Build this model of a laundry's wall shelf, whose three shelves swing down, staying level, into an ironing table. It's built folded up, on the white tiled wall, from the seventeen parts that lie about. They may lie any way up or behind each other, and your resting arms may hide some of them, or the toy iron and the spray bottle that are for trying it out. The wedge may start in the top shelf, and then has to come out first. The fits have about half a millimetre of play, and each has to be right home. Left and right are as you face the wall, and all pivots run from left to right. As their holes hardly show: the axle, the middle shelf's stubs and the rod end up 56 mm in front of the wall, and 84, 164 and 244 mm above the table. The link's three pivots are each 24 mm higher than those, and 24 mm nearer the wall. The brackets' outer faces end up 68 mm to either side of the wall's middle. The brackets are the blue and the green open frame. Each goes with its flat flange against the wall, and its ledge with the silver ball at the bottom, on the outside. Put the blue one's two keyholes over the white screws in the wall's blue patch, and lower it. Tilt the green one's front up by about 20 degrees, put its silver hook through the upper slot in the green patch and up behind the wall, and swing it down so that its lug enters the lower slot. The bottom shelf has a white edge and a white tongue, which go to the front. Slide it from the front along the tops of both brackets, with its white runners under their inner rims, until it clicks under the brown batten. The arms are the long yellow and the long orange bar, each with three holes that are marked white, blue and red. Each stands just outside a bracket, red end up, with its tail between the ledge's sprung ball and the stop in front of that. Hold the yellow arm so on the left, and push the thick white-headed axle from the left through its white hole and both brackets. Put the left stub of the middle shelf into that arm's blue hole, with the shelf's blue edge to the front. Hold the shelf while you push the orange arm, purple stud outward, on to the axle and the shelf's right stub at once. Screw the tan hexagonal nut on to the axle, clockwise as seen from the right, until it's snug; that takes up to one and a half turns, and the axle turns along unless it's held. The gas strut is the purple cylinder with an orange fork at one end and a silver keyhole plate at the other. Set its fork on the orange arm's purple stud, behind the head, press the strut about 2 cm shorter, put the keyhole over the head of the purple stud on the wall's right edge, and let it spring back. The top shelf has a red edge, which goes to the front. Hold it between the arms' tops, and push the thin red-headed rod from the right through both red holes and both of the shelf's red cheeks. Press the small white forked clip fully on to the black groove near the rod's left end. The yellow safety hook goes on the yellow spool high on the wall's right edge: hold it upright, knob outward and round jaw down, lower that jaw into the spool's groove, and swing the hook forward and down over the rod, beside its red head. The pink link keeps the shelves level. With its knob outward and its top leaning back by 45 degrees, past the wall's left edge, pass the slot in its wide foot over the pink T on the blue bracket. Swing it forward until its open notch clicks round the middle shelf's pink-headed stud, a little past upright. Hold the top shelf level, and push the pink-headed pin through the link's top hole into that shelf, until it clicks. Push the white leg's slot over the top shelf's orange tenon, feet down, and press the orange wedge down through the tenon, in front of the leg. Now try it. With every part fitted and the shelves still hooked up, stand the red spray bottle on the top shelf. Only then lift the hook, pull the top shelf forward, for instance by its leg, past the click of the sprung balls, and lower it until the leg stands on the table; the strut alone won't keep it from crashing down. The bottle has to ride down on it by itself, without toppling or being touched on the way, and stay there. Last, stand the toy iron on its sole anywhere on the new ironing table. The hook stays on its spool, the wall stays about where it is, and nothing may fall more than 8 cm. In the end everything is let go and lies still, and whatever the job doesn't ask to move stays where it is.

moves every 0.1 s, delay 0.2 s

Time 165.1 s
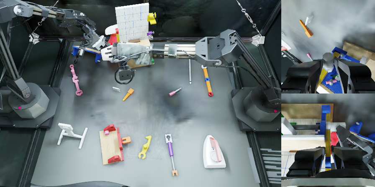C557 R478670416487572568598500520010 L473682414559571463516444419019

L500500500
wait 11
L501499500
L503499500499500500490
L503499501
L503500500
L503499500
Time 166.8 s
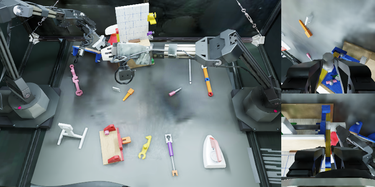C557 R478670416487572568598500520010 L473682414559572463517444419019

L503499501
L502500501
L503499501
L502500500
hold
L500500500
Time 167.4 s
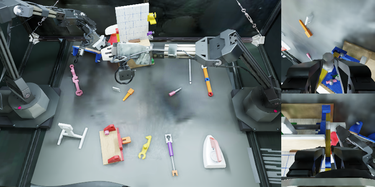C557 R478670417487572568598499520009 L473682414559572463517444419019

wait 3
R500500500500500500517 L500500500500500500517
R500501500500500500517 L500500500500500500517
R500501500500500500513 L500500500500500500514
hold
L498502499
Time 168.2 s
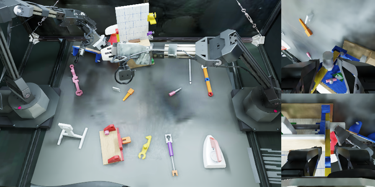C557 R478670416486572568598500520024 L474681414559572463517444419034

hold
hold
hold
hold
hold
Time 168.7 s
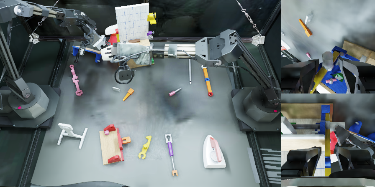C557 R478670416486572568598500520025 L474682414559572463517444419035

hold
R502494494 L494493503
R503487487 L489486506
R506478479498502501500 L480476512498496500500
R506470470497503503500 L474468519497492499500
R514468466491509508500 L465471520491484498500
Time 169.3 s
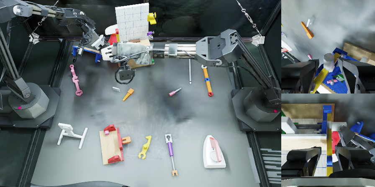C557 R479668415488572568598499518025 L471680414558572461516443419035

R521468465486515512500 L459475519485477497500
R533469466482519515500 L452484517481471497500
R542473465480521515500 L448490515479469496500
R547475464479522516500 L448496513478469496500
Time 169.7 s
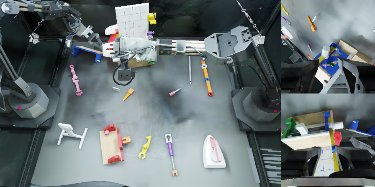C557 R484658405489578561599511503025 L459671421566566465530433432035

R550478464479523516500 L449500511477469496500
R552481464478522516500 L451503511477469496500
R553483463478522516500 L452505511477469496500
R555483465478522516500 L455508510477469496500
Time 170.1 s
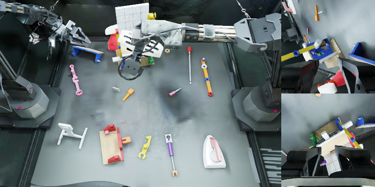C557 R501649393487588545591529469025 L441670427580555476547418466035

R555485467478522516500 L456511509476469496500
R556487468478523516500 L460515510476469496500
R556488470478523515500 L463517510476469496500
R556489471478524515500 L471519510477469496500
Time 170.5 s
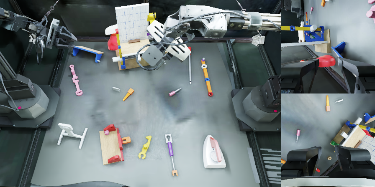C557 R520640380476593527569536438025 L425673432587548494549413508035

R556490471477524515500 L477521511477469496500
R555490470477523515500 L491522510479472496500
R554491471477523515500 L501522509481475496500
R548493473480521513500 L511518506487484497500
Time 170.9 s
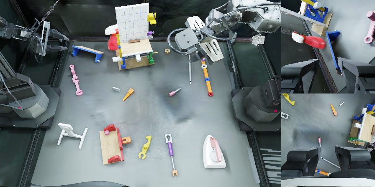C557 R540632370461591513539529412025 L415679437588546514536419546035

R542494476482518511500 L516515503492492498500
R532498478485514508500 L513509499496497499500
R525500480487511506500 L507506497497498499500
R517502484490508503500 L502503497
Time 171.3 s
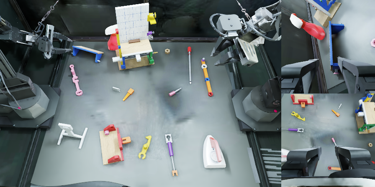C557 R559626362445583506508512401025 L418684441585547523525425561035

R513503487492506502500 L501503497
R505505492495503499500 L502502496
R498507495498500497500 L502502496
R494509497499500496500 L501502497
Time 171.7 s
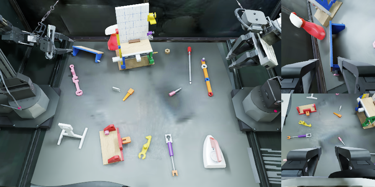C557 R567623357437578503496501400025 L419685441585547524524425562035

R493510497499500496500 L501501498
R493510497499500496500
R493509497500499496500
R494507498500499497500
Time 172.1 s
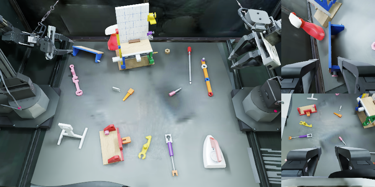C557 R568623357437578503495500400025 L419685440585547524523426563035

R496505498
R498502499
hold
hold
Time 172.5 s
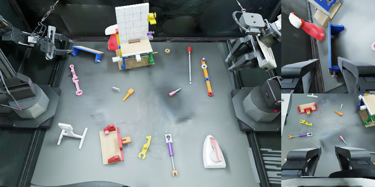C557 R566625356439579502496500400025 L419685440585547524523426563035

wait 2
L507505502
L513509503
L513509502
L512507502
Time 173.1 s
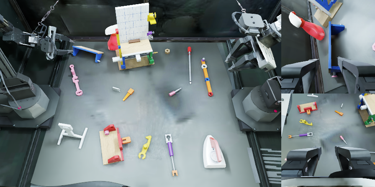C557 R566625356440580502496500400025 L420686440585547524523426563035

L510507503
L509506503
L507505503
L507504502
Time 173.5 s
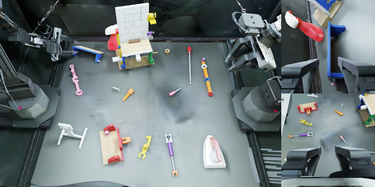C557 R566625356440580502496500400025 L425689441585547523523426564035

L507503503
L507504503
L505503503
L503501502
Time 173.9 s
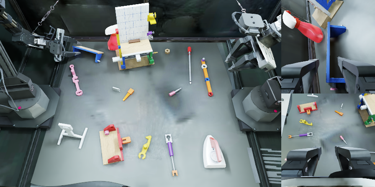C557 R566625356440580502496500400025 L427690441585547523523427564035

L501500502
L500500502
L500499503
L500499502
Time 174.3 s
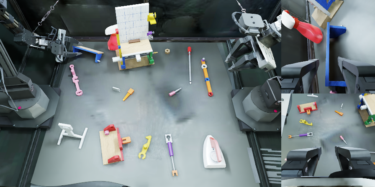C557 R566625356440580502496500400025 L428691441585547523523427564035

hold
L500499502
L500499502
hold
L500500501500501501465
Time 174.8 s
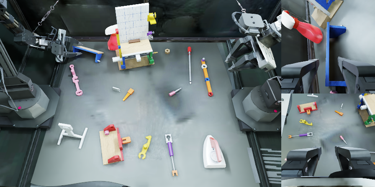C557 R566625356440580502496500400025 L428691441585547523523427564035

L499500501500500501465
L500500500500500500479
L500499500500500500495
L500499500500500500495
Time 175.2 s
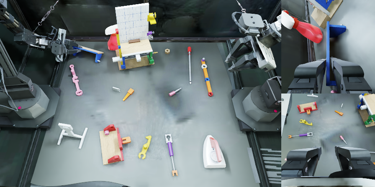C557 R566625356440580502496500400025 L428691442585547523524426563005

L500499500500500500495
R493507501 L500490500
R486514501 L500480500
R476524501 L500473498503505501495
R471530502 L501470496505510503495
R470533501508497494500 L502472489509519506495
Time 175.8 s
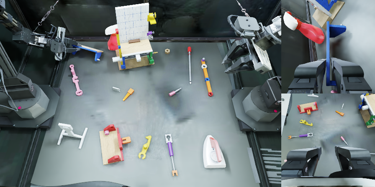C557 R563628355439580502497500400025 L428688442585548522524427564005

R471533501515494489500 L504474482513527508495
R477528499522489483500 L506477476515532508495
R481519499525486482500 L507478473515533507495
R484511500527485481500 L509479471516534506495
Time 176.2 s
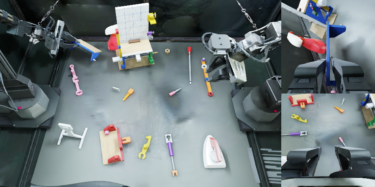C557 R554639356446584507500508400025 L429680438585551510540423550005

R486508501527484481500 L509480471516534506495
R487506501526483481500 L510481471516534505495
R488505502525483481500 L510481471515534504495
R489505503524483480500 L510483471515534503495
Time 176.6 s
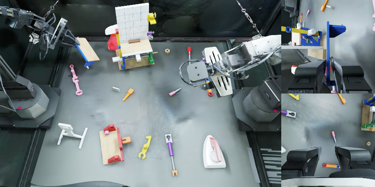C557 R548648356469591528527537411025 L432672426579559483561421510005

R489504502524483480500 L510483471515534503495
R489503502523483480500 L511484472514534502495
R490503501523482480500 L511485473514535502495
R490502502522482479500 L511486474514535501495
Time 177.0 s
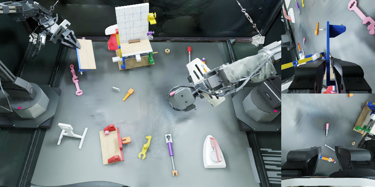C557 R545653356485586549557548433025 L436666415565566463559425470005

R490501502522482479500 L512487474513535500495
R490501502522482479500 L512488476512535500495
R490500502522482479500 L512488477512535500495
R490500502522482479500 L513489478512535499495
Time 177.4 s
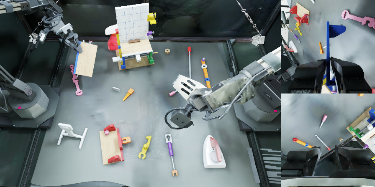C557 R542656357495573568583541462025 L440662404545574450539433436005

R490500502522482479500 L513489478511535499495
R490499502522482479500 L513490480511536499495
R490499502522482479500 L513490480510536498495
R491500502522483478500 L514492482509536499495
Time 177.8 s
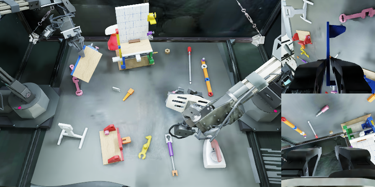C557 R539660357496555584598519492025 L444658395523580445505443418005

R492500503522483477500 L514494483508536499495
R491500503523482477500 L514495484508536499495
R491500504523482477500 L514495485508536499495
R491500503523482478500 L515495486507536500495
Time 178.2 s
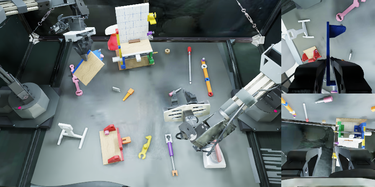C557 R535662358490534593598488515025 L449655388501586449466452419005

R491500503524482478500 L516496487507536500495
R490500503524482478500 L516497488506536500495
R489500502524482478500 L516497490506537500495
R488501503525483478500 L517498491506537501495
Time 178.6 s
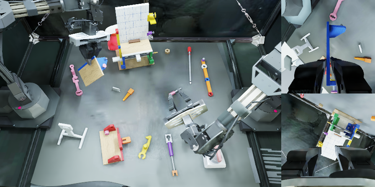C557 R531665359475514596585455528025 L454653381481589460433458439005

R488501503525483478500 L517498492507537501495
R483505508521485482500 L517499493506536502495
R478508513517488486500 L518498494506536502495
R476505521511494492500 L518499495506536502495
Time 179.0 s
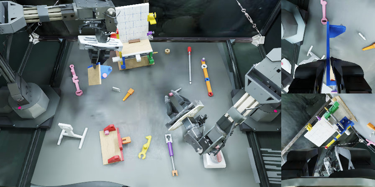C557 R527668359456498590561426528025 L459653377466591478412460473005

R478502526506499497500 L518499496506536503495
R483496524503500499500 L519500497506536503495
R486492522 L520500498507536504495
R493491514 L520500500507536504495
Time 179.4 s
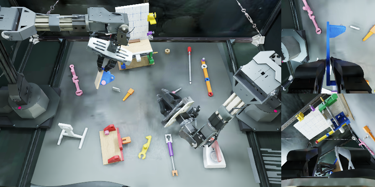C557 R519672365449494586551418525025 L465653373458591500410458512005

R497490508 L520500500507536504495
R499490504 L521500501508535505495
R499490503 L522501502508535505495
R500490502 L523501503508536505495
